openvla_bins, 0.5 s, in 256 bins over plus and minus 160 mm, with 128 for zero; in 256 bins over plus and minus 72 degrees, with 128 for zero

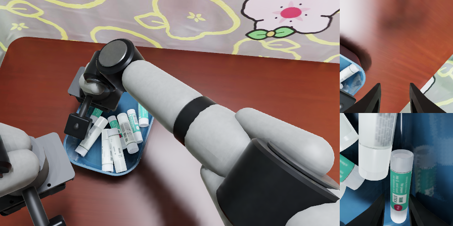R -158 -25 636, -11 30 95, -94 -35 0, 25. L -197 107 389, -29 44 85, -82 33 -46, 29. Camera 601, 5 -41 -91

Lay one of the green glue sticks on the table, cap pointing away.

128 126 129 128 128 128 30 132 124 132 124 131 129 84
